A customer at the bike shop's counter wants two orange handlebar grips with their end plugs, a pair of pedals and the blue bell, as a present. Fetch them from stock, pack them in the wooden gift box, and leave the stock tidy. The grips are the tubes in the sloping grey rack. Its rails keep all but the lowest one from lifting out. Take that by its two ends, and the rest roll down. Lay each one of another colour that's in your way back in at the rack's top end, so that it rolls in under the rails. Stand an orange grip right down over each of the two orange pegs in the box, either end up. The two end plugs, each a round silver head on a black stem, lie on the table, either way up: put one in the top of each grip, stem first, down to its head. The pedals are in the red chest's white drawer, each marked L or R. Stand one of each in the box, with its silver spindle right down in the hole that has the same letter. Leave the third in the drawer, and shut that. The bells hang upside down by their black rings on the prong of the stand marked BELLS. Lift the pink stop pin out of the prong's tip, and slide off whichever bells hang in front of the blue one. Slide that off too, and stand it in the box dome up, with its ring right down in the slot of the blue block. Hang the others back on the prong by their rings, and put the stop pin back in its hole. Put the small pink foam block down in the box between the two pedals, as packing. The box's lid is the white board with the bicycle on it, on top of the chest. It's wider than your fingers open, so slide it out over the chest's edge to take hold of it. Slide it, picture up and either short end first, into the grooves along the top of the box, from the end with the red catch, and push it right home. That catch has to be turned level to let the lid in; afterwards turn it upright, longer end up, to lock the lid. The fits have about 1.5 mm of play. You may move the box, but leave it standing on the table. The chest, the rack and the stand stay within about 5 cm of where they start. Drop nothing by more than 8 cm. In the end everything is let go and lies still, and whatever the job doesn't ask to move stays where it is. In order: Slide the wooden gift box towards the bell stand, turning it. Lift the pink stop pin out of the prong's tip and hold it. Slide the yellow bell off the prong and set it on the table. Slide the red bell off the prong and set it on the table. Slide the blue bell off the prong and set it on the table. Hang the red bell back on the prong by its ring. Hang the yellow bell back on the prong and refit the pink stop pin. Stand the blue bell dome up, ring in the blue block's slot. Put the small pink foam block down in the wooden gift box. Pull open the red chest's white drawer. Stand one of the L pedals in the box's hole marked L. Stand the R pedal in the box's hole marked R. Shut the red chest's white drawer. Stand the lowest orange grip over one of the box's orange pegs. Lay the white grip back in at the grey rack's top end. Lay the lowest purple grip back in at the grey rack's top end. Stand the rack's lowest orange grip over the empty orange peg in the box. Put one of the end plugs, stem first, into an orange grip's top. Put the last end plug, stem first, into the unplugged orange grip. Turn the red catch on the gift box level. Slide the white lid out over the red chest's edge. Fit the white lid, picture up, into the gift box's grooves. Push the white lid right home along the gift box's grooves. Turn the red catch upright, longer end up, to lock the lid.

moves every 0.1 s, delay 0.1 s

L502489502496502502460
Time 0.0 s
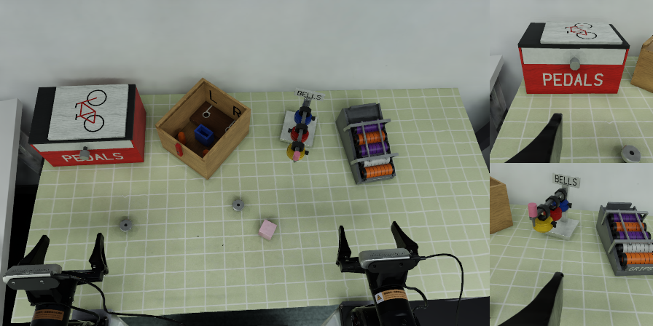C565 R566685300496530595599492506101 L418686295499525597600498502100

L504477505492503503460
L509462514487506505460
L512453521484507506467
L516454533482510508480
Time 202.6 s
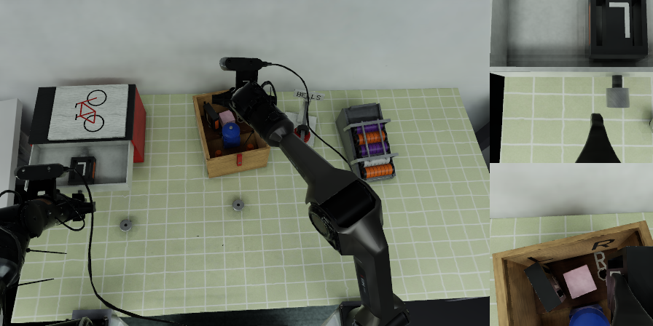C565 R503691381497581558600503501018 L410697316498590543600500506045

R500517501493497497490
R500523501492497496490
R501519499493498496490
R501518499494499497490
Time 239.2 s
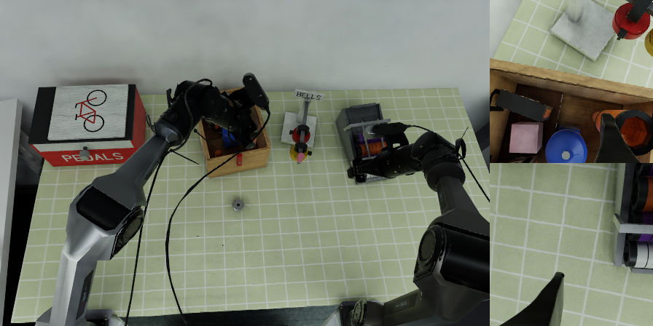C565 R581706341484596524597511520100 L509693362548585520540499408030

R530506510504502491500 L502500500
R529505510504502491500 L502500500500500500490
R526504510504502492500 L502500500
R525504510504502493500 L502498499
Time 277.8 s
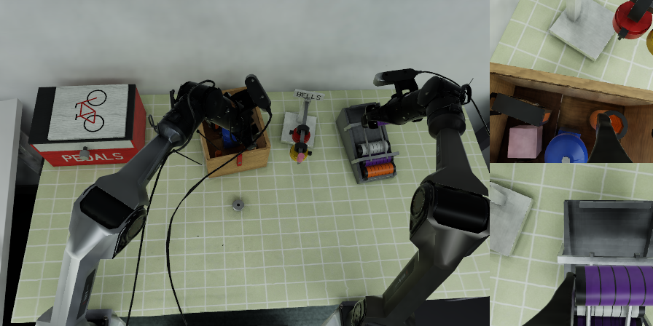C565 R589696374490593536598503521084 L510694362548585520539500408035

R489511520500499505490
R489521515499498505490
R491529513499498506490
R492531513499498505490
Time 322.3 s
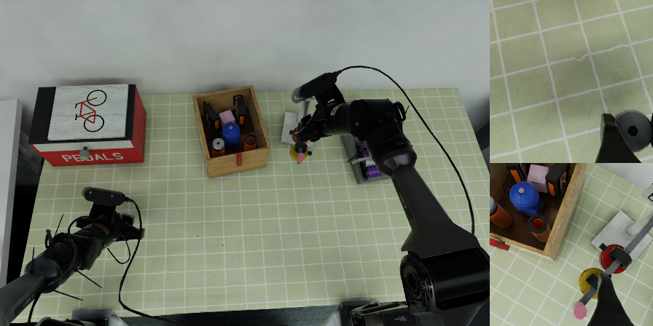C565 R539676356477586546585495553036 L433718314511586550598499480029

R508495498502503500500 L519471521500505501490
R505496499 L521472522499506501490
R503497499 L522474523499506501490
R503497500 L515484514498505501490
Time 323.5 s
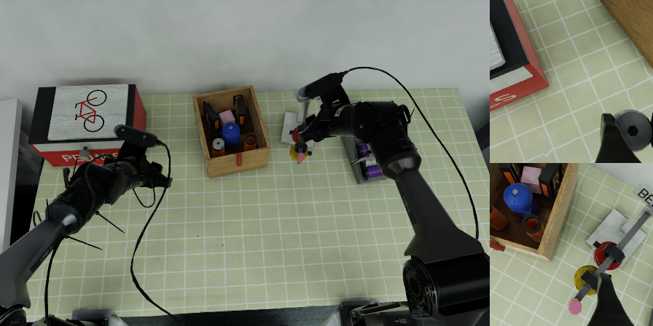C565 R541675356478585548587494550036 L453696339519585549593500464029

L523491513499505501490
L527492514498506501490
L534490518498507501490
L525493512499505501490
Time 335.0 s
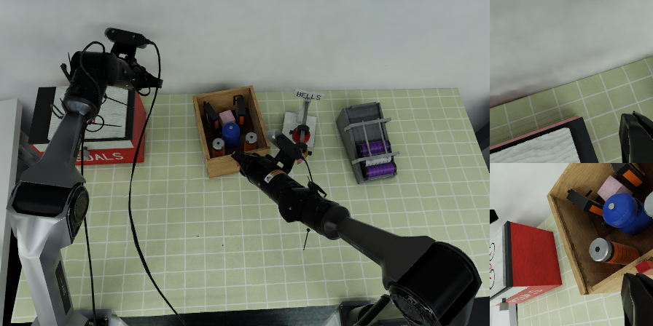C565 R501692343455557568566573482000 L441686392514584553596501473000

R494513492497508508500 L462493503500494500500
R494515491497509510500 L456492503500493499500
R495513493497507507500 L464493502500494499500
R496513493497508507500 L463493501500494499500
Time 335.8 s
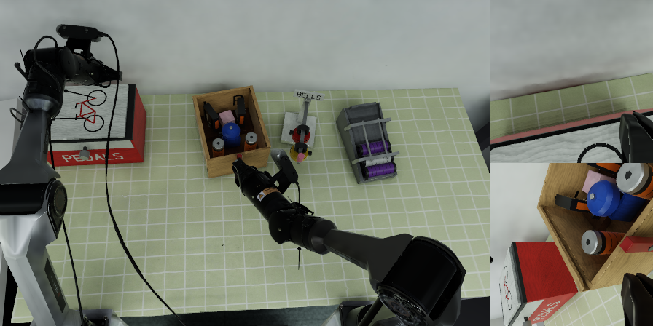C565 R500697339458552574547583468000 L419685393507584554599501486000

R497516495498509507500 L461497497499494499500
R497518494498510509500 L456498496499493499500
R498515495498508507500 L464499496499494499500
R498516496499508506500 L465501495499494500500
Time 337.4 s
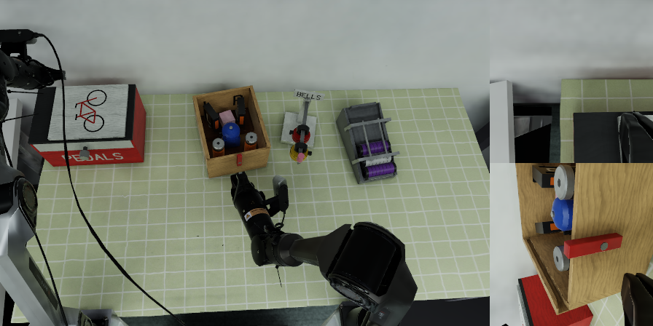C565 R499709337470545584516589458000 L387684389497584555600501504000

R494506500500501501500 L489507496498498499500
R494505500 L492505497
R495504500 L495504497
R496503500 L497503498
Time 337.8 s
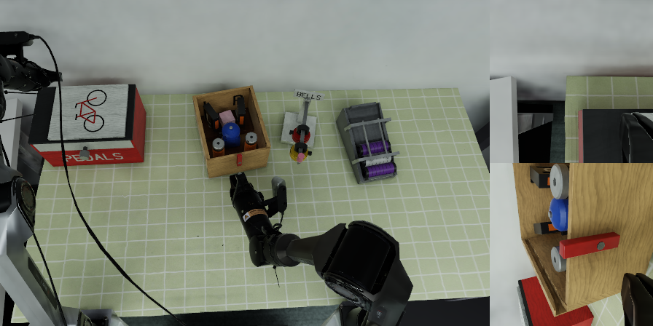C565 R498710337470544585514590458000 L385685388497584554600501505000

R496503500 L497503499
R496503499 L497502499
R496503499 L497502499
R496503499 L497502499
R496503500 L497502499
R496503500 L497502499
R497503500 L497502499
R497502499 L498502499
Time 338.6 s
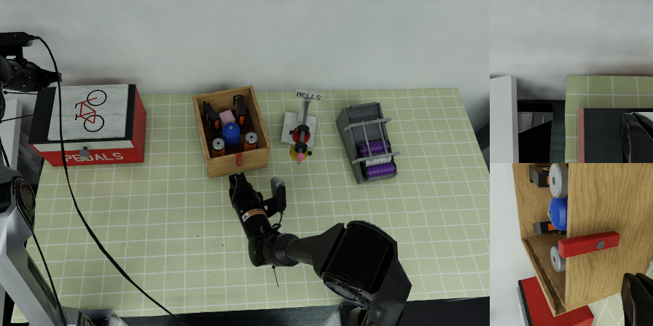C565 R498710337471544585514590458000 L384685388497584553600500506000

R497502499 L499502499
R497502499
R498502500
R498502500
R498502500 L500502500
R498502500
R498502500
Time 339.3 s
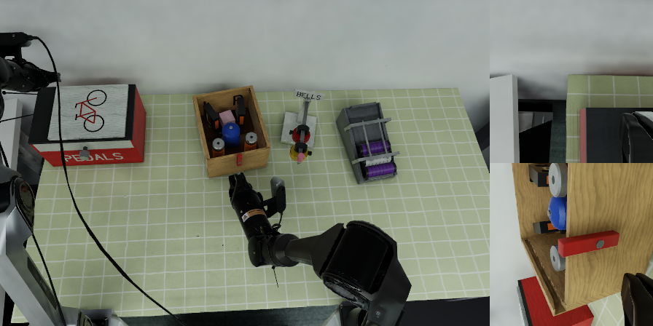C565 R498711337471544585514590458000 L384685388497584553600500506000

R498501500
R498501500
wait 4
R497503507
R495507515501500500500
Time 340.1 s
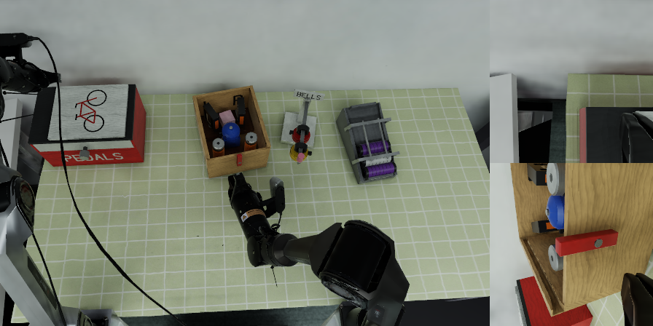C565 R497711337471545585515590458000 L384686388497585553600500506000

R495506520
R496503521
R498500518
R498500515
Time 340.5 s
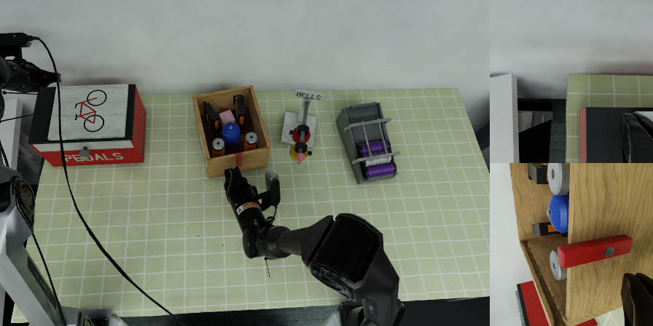C565 R495713342471543585514590459000 L384686388497585553600500506000

R499502508
R500503504
R506504502
R510504503
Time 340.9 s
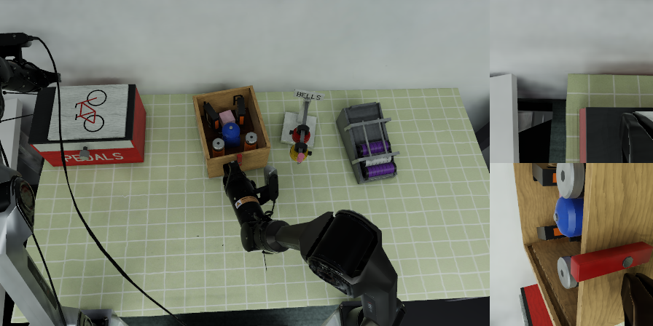C565 R494712345470542586513591460000 L384686388497585553600500506000

R514505504
R518506504
R521503505
R521499504
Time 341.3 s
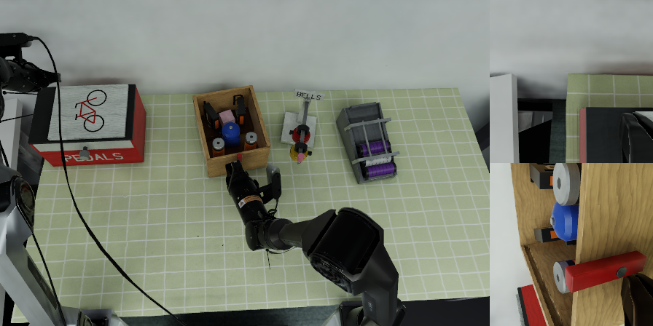C565 R496713346469543585515590459000 L384686388497585553600500506000

R517494503
R515490503
R511487502
R508486501
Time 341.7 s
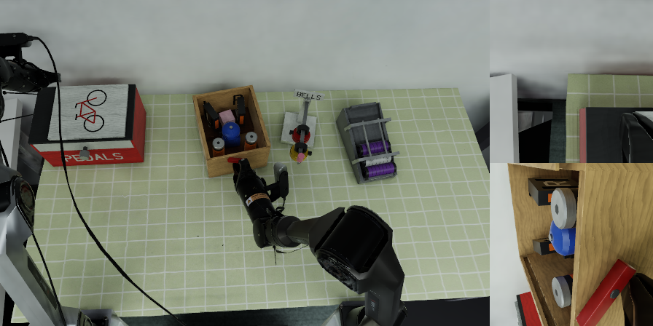C565 R500713347470545584515590458000 L384686388497585553600500506000

R505485501
R505485502
R505487502
R504488503
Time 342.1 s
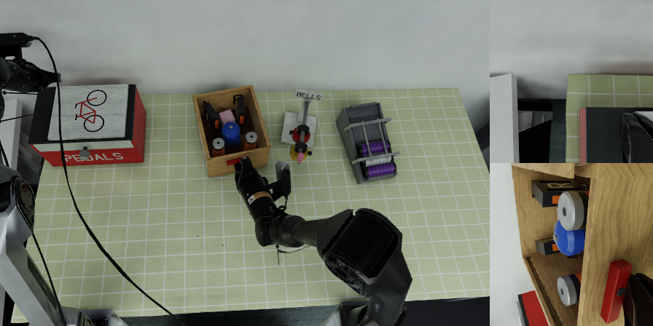C565 R501711346470546583515589457000 L384686388497585553600500506000

R504489503
R504489504503501501500
R504494502503501501500
R504499500503501501500
R505502497503501501500
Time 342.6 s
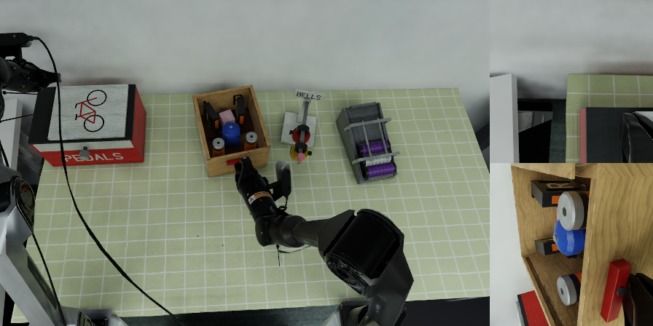C565 R501711346470546583515589456000 L384686388497585553600500506000

R505506494
R505504489
R504502486
R504500486
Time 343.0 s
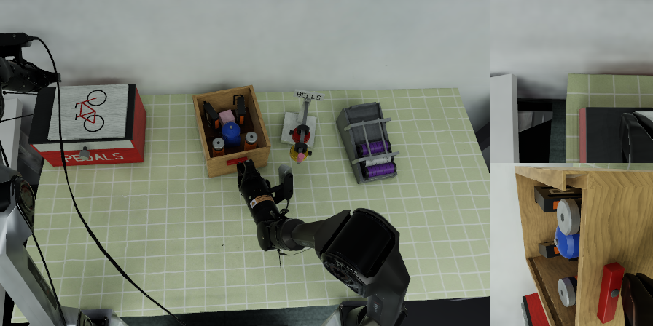C565 R503711345471543585513590459000 L384686388497585553600500506000

R505498488
R505495489
R505496492
R505496492
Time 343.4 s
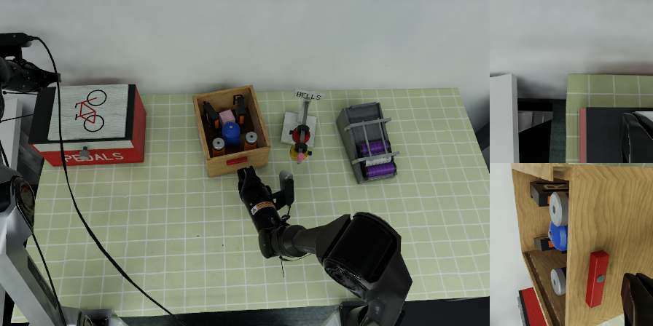C565 R503712342470544585514590459000 L384686388497585553600500506000

R505496492
R505496492
R504496494
R504497496
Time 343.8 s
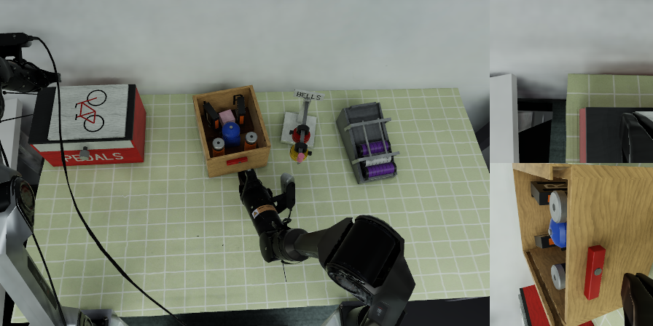C565 R503711340470544585514590459000 L384686388497585553600500506000

R504498498
R504498498
R504498498
R504498498
R503498498
R503498498
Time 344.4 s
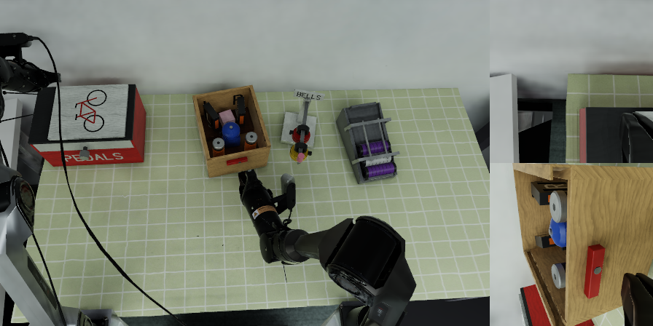C565 R504711339470543585514590459000 L384686388497585553600500506000

R503499499
R503499499
R502499499
R502499499
R502499499
R502499499
R502499499
R502499499
hold
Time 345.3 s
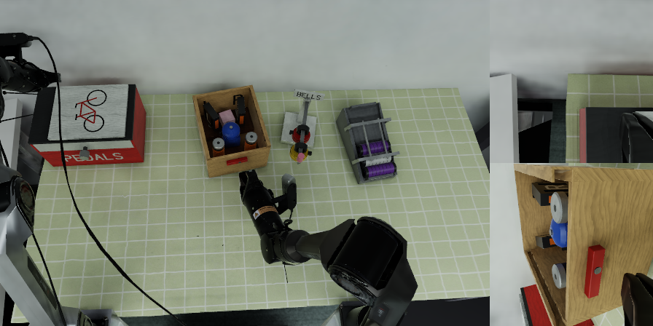C565 R504710339470544585514590459000 L384686388497585553600500506000

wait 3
L500507500
L500515500
L500521500
L500522501
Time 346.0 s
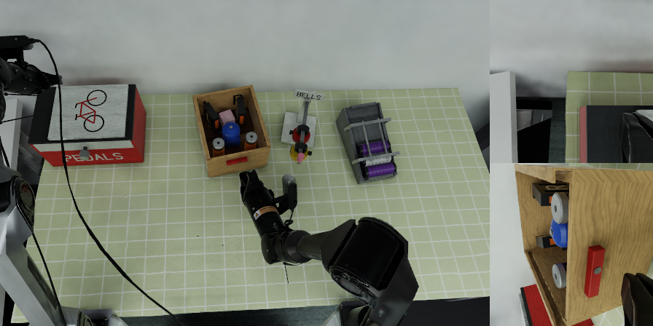C565 R504710339470544585514590459000 L384689388497585552600500506000

L500517502
L500514503
L500507503
L500504502
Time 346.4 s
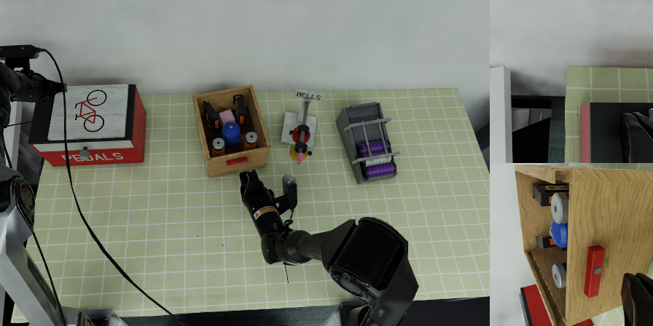C565 R504710339470544585514590459000 L384694388497585552600500506000

L508502502
L516503501
L522503501
L527503501
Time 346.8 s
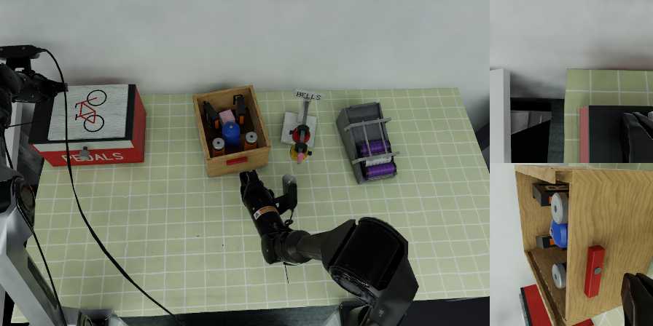C565 R504710339470544585514590459000 L385695388497585553600500506000

L529503500
L529503500
L529503499
L529504499
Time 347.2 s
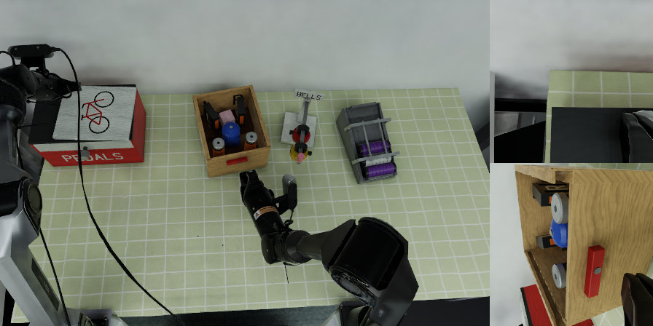C565 R504710339470544585514590459000 L392694389497584554600500506000

L529503499
L529503499
L529503499
L529503499
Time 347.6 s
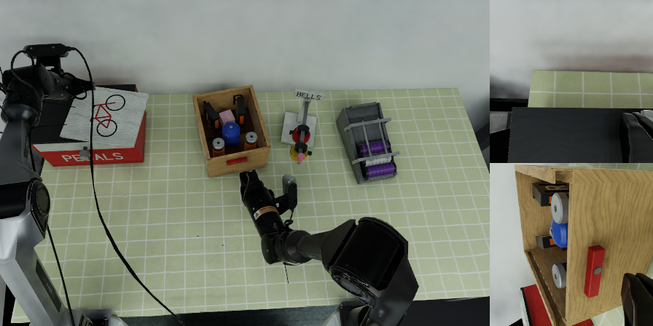C565 R504710339470544585514590459000 L400694389496584554600500506000

L526504499
L522504499
L515504498
L510504498
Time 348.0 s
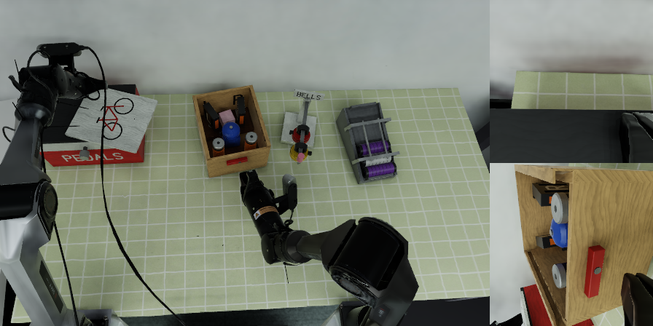C565 R504710339470544585514590459000 L406694390496584554600500507000

L504494497
L501483496
L508476497500504500533
L515471500503508500533
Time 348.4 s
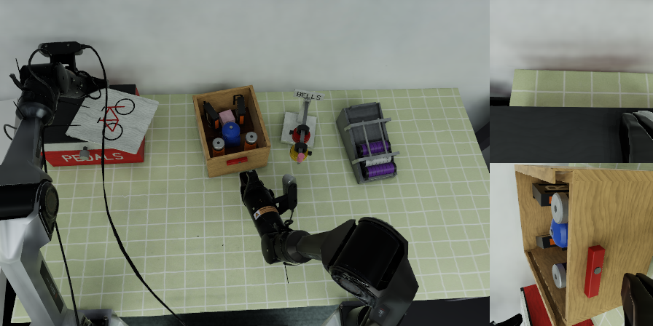C565 R504710339470544585514590459000 L407693390496585553600500507000

L529479501506513501523
L541488500507516501500
L545495500507516501500
L547498498508515501500
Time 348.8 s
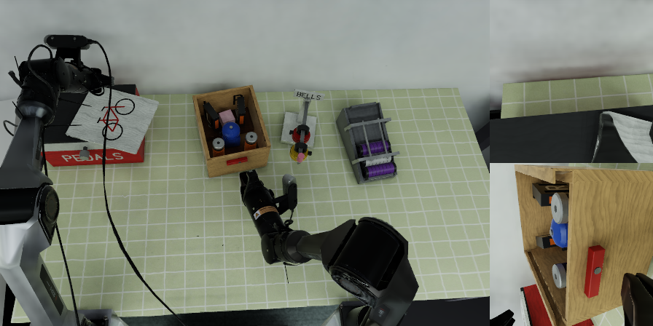C565 R504710339470544585514590459000 L413687390502583556600500497032

L546497495509515501500
L547495494510515501500
L547494491511514502500
L546494488511514502500
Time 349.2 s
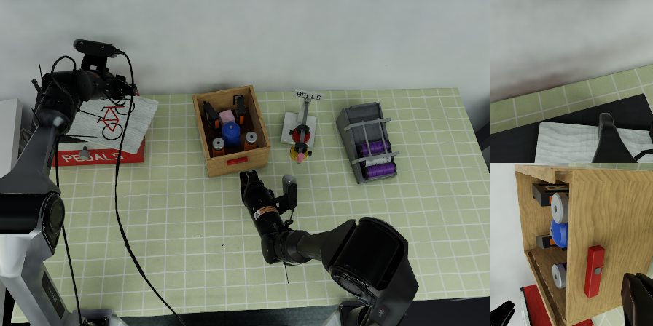C565 R504710339470544585514590459000 L427688389511579560598502480032

L546494486511514502500
L533493490508510501500
L531494487508509501500
L533494483509510502500
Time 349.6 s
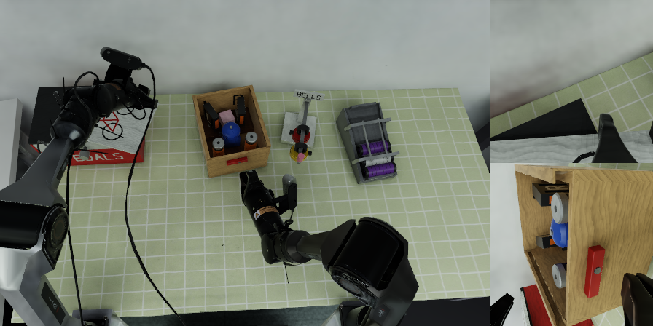C565 R504710339470544585514590459000 L442688384519574565593507465032

L537495478510511502500
L530495484508509502500
L528495481509509502500
L528496477510509503500
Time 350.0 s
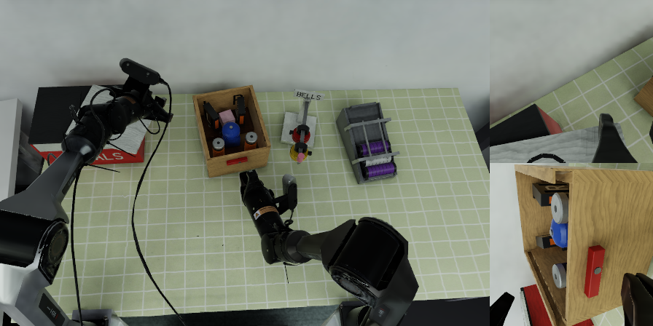C565 R504710339470544585514590459000 L453688379525570567589512455032

L531497472512510504500
L525496479509508503500
L521496476510507503500
L520497471511508504500
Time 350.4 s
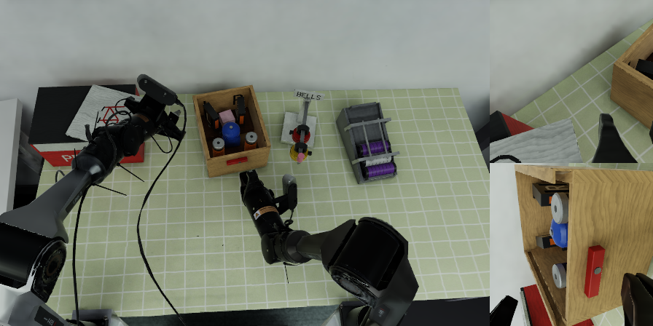C565 R504710339470544585514590459000 L461689371529565570583519448032

L522499465512509506500
L517499475509507505500
L511500473510506506500
L507501467513505508500
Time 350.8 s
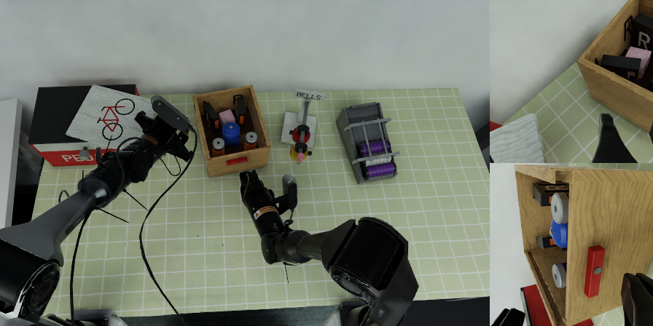C565 R504710339470544585514590459000 L467690361532560573577529443032

L505502467513505509500
L499504465514504512500
L492505464514503514500
L492503472512502511500
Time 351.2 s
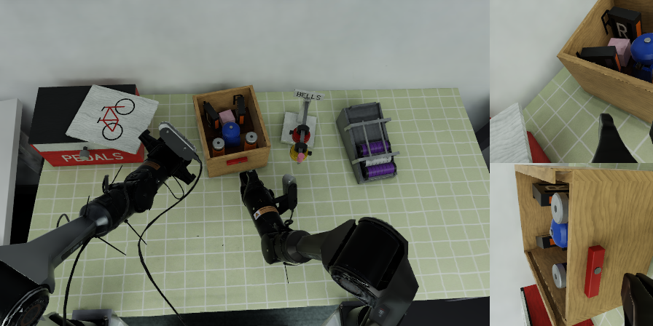C565 R504710339470544585514590459000 L469692350530555578569544442032

L486503475512502513500
L481504475513501515500
L474505474514500519500
L470505477514499521500
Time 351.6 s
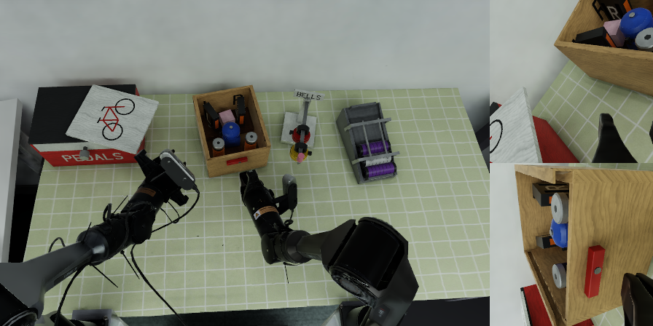C565 R504710339470544585514590459000 L464694341524550583559561447032

L467503483514497522500
L466501487513496522500
L465499491512495522500
L465499494512495522500
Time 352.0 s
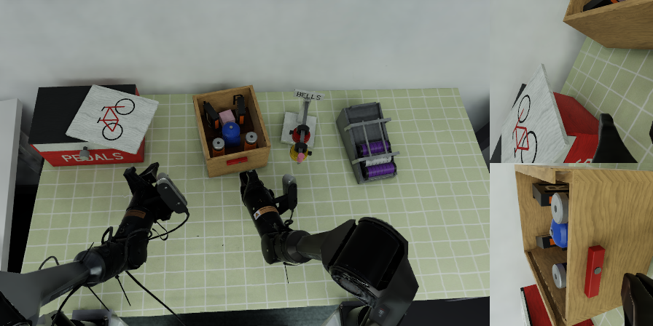C565 R504710339470544585514590459000 L454696335511543590542580456032

L466498499511494522500
L469499502509494521500
L478499502506495516500
L481500502504495514500
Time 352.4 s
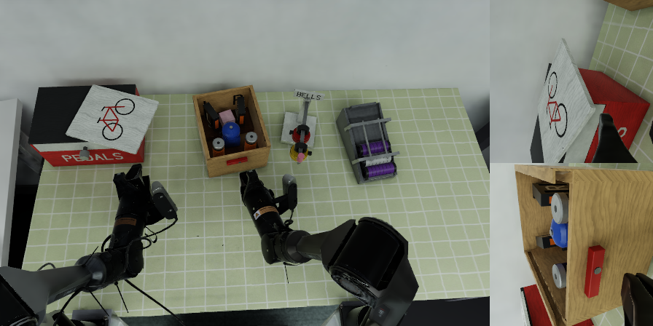C565 R504710339470544585514590459000 L445695335497535594525591467032

L482500503504495513500
L482500504504495512500
L486500503503496509500
L488499503502497507500
